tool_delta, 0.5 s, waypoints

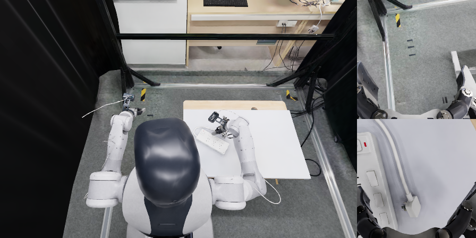R 261 1150 573, -30 85 43, 65 -15 74, 126. L -291 1053 668, 12 60 79, 99 1 -15, 126. Camera 1214, -1 88 48, 100 1 0

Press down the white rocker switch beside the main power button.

R500496509503496494500
